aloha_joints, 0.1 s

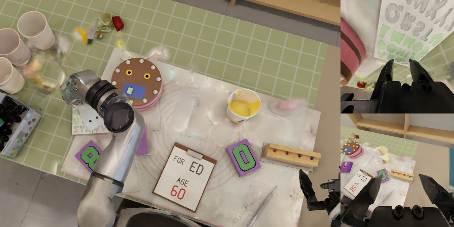R joints 39 -81 -77 -19 85 65 29, 235 -271 213, 71 32 -63, 38 -92 -4, 81. L joints -101 16 119 20 -45 -55 40, 274 320 19, 16 17 -97, -71 70 1, 32. Camera 78 9 924, 24 8 -97, 31 -95 0
[-1.755, 0.281, 2.084, 0.341, -0.788, -0.961, 0.693, 0.39, 0.687, -1.421, -1.336, -0.326, 1.483, 1.138, 0.498, 1.00]

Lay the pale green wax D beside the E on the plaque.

[-1.758, 0.280, 2.088, 0.334, -0.784, -0.954, 0.691, 0.00, 0.687, -1.421, -1.336, -0.326, 1.483, 1.138, 0.498, 1.00]
